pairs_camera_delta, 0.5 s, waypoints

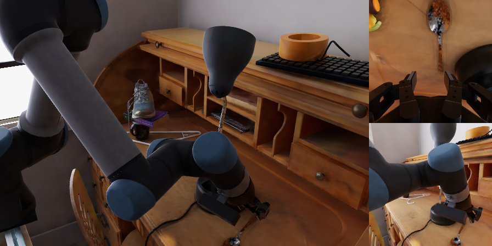R 168 219 778, 40 59 71, -72 -28 64, 46. Camera 622, 0 -91 -41

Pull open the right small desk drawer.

position x=+128 y=-74 z=-38 rotation rx=+2.6 ry=+12.3 rz=+1.9 grip=-1
